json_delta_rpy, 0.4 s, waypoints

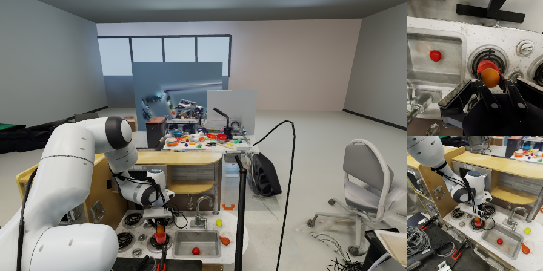R 559 -37 89, -1 -1 -100, -17 98 0, 39. Camera -281 -329 884, 95 7 -30, 8 -100 0

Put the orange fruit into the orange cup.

{"arm": {"position": {"x": -2.2, "y": 0.4, "z": -9.6}, "rotation": {"roll": 0.1, "pitch": 0.1, "yaw": 0.2}, "grip": 0.00}}
